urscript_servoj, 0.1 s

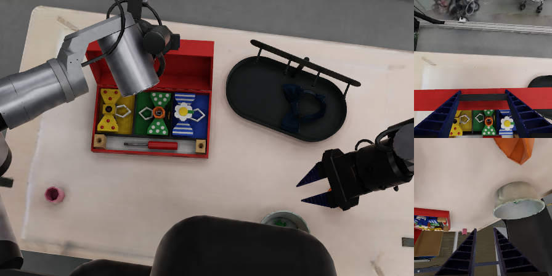R joints -28 -47 34 -71 -96 79 -22, 253 -183 116, -25 58 -78, -91 -42 -1, 31. L joints -63 48 -64 -86 44 65 24, 523 186 205, 50 4 -87, 8 -100 0, 76. Camera 137 10 1222, 18 2 -98, 14 -99 0
servoj([-0.4902, -0.8172, 0.5965, -1.2313, -1.6711, 1.3770, -0.3824]) # right
rq_move(179) # right
servoj([-1.1007, 0.8382, -1.1210, -1.5008, 0.7702, 1.1325, 0.4220]) # left
rq_move(68) # left

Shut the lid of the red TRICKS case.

rq_move(180) # right
rq_move(83) # left
